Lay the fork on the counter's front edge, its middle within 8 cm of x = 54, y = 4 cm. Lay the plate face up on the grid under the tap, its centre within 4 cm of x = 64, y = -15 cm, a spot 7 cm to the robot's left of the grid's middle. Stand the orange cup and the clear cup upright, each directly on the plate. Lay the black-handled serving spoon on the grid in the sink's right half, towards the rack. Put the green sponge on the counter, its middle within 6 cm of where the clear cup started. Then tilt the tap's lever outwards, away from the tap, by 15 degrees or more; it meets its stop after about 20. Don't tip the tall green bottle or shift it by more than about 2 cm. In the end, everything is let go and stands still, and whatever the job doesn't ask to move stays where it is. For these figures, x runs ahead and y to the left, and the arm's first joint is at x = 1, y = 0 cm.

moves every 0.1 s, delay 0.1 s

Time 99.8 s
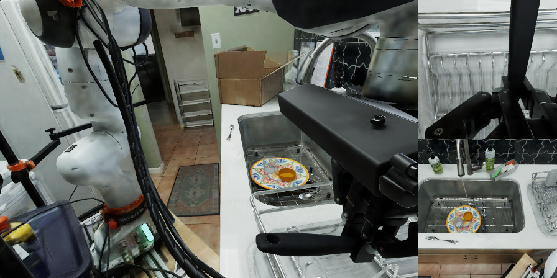C526 R537563290485599499495500600018e449484361

R503498497
R503498497
R503498497
R502498497
R502499497
R501500498
R501501498
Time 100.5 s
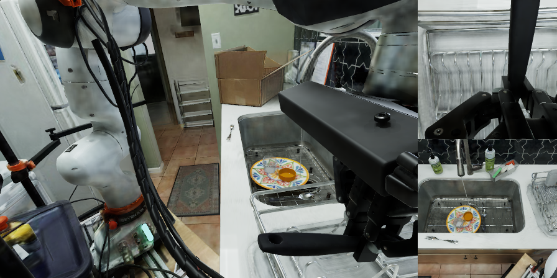C526 R537563290487599499494500600018e449484361

R501502499
R503502513500502500490
R506502528500504500490
R507501542500506500490
R505501540499506500490
R502500544499507499490
R499500546499508499490
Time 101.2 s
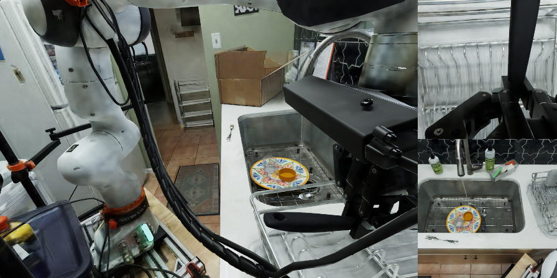C526 R541563299487599500497500600018e449484362

R498500549499508499490
R497500540499507499490
R497501541499507499490
R498501542499508499490
R499502547499508499490
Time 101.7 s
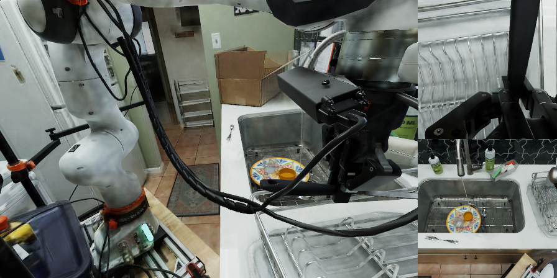C526 R543562313488599501505499600018e445482366

R498502539499507499490
R499502541499507499490
R499501543499508499490
R500501548499509499490
R498501540499507499490
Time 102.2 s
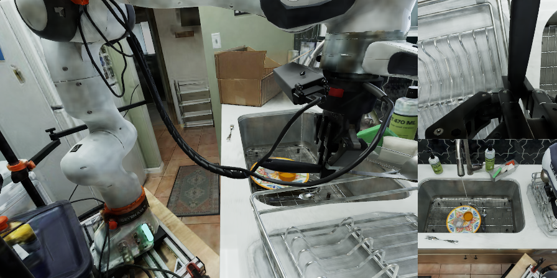C526 R545563328489599502512499599018e441481368

R498501541499507499490
R498501542499508499490
R499502547499509498490
R498502538499507499490
R498503540499507499490
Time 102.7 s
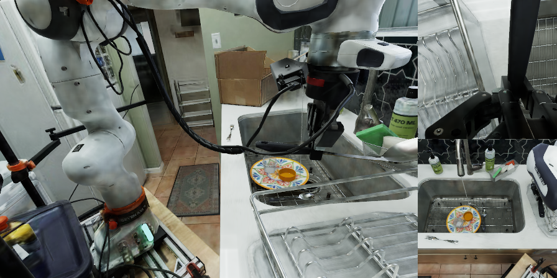C526 R548562343490600502519500598018e439480371

R499504541499508499490
R500505546499509499490
R499505537499507499490
R499510537499506499490
R500516537499506499490
